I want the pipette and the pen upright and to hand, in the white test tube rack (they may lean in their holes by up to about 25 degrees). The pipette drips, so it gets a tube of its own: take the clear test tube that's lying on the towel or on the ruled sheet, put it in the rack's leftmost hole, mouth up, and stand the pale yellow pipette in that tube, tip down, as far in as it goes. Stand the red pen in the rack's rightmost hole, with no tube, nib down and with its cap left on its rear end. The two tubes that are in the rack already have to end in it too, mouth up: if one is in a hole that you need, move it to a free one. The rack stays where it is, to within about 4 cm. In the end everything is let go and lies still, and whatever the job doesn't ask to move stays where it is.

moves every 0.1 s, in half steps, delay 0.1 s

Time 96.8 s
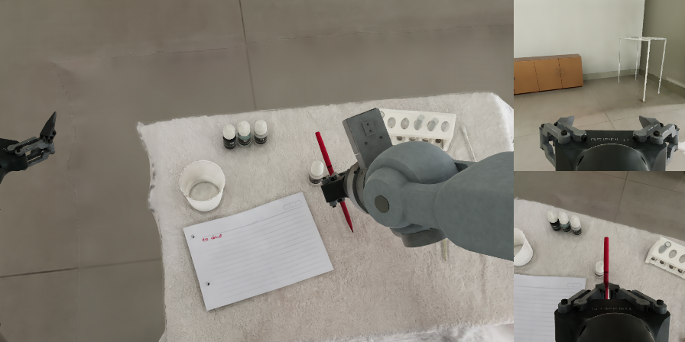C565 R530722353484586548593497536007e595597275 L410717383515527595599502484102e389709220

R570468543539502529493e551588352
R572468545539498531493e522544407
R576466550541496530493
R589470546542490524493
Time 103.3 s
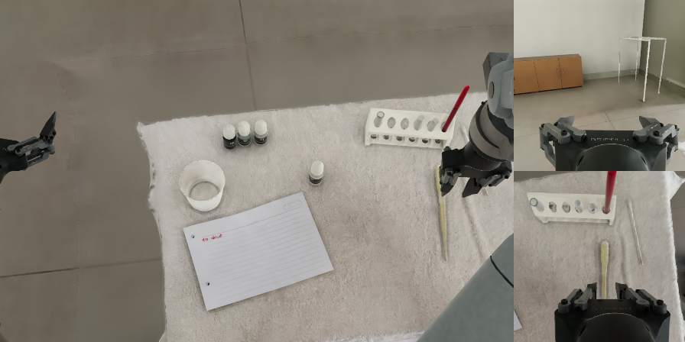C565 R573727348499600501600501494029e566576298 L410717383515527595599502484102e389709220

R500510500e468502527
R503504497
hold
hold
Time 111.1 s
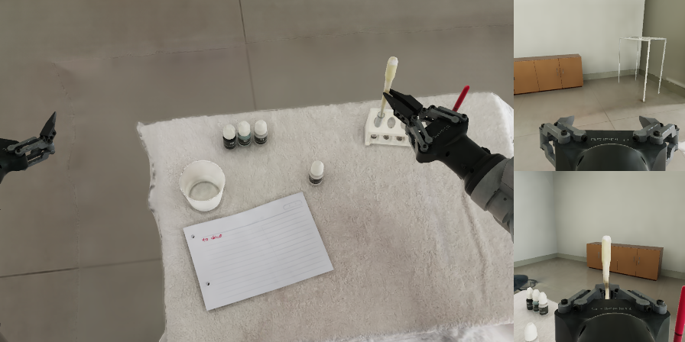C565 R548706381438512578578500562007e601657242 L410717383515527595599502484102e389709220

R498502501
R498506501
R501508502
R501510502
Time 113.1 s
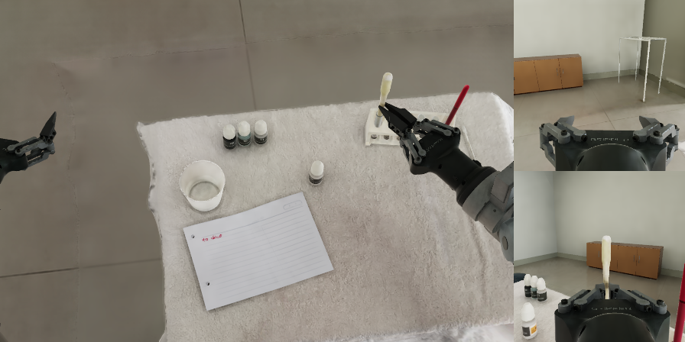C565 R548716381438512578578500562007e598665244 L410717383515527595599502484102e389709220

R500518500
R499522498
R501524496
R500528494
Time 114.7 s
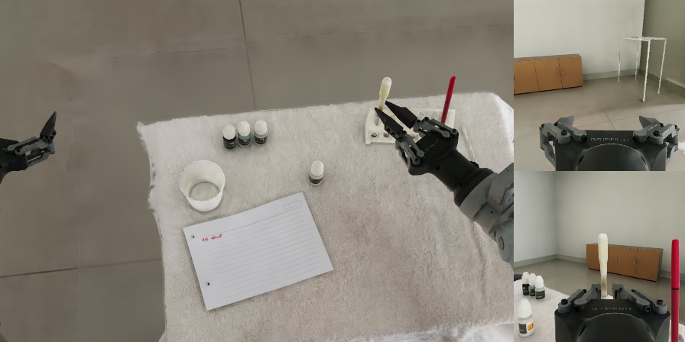C565 R548718381438510578578499562019e597667244 L410717383515527595599502484102e389709220

R527484468
R537478459
R544480449500500500515
R545480442500500500515e515448465
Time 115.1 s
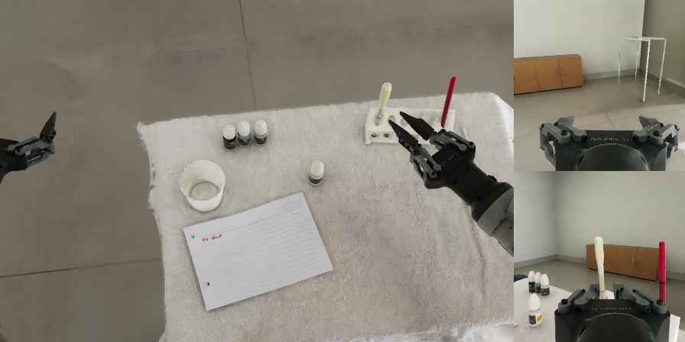C565 R554715374439510578579500562023e600660240 L410717383515527595599502484102e389709220

R541482445501500498540e512454468
R538480450502500499540
R527484464500498500540
R518492474499498498539
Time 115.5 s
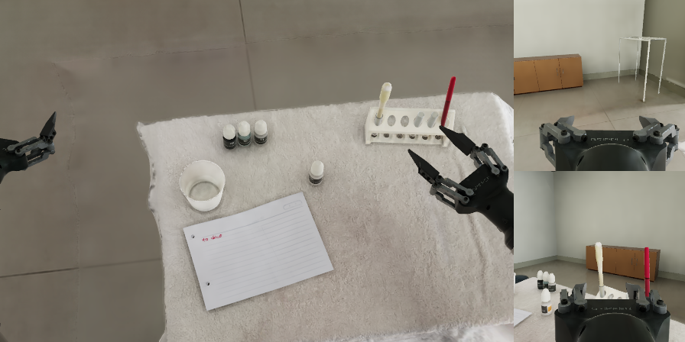C565 R562712363439510578579500562068e603650235 L410717383515527595599502484102e389709220

R509492489502500499527e498500484
R501494498500500500514e496514485
R501494502
R499494502
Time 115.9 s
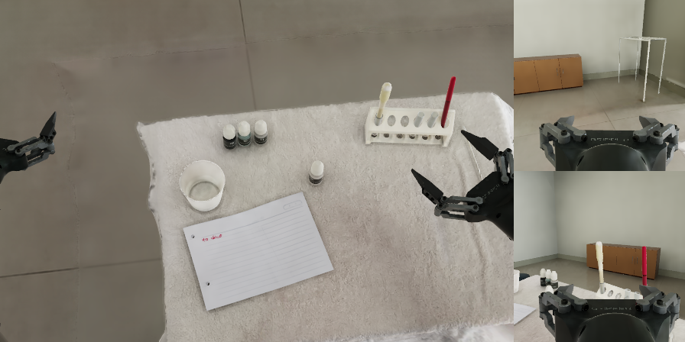C565 R564712361438511578579500562100e603648233 L410717383515527595599502484102e389709220

R498494501
R498494501
R499494502
R501496502
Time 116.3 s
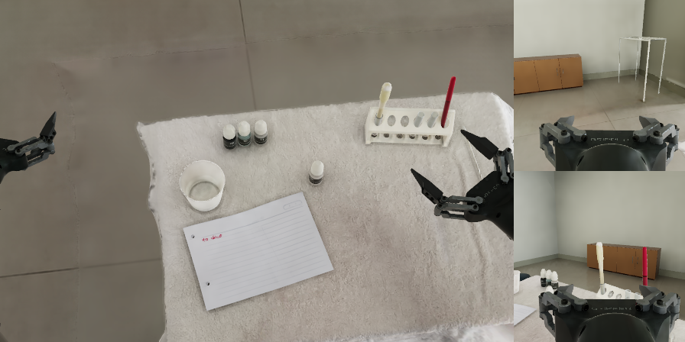C565 R564712361438511578578500562101e603648233 L410717383515527595599502484102e389709220

hold
hold
hold
hold
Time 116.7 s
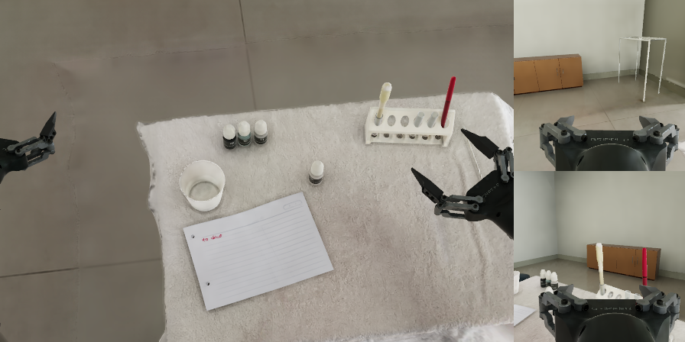C565 R564711361438510578578499562101e603648233 L410717383515527595599502484102e389709220

hold
hold
hold
hold
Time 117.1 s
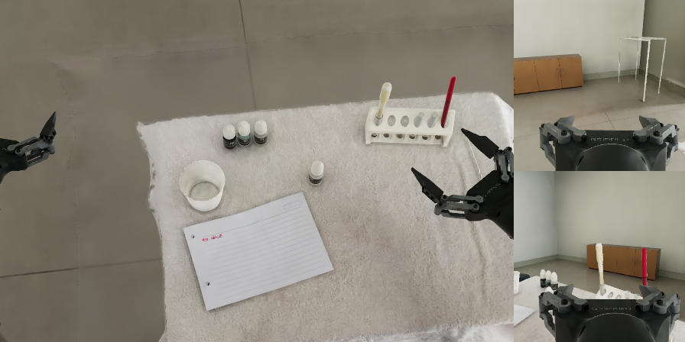C565 R564711361438510578578499562101e603648233 L410717383515527595599502484102e389709220

hold
hold
hold
hold
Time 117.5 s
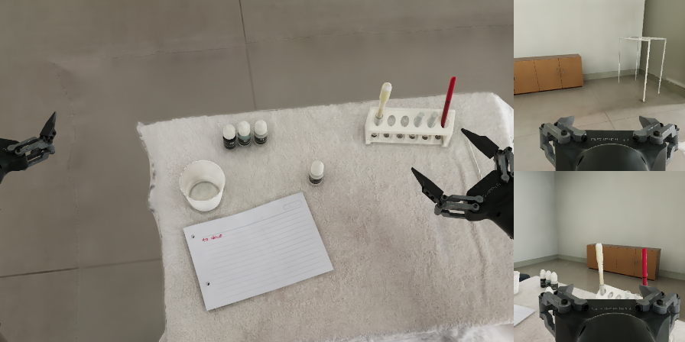C565 R564711361438510578578499562101e603648233 L410717383515527595599502484102e389709220

done
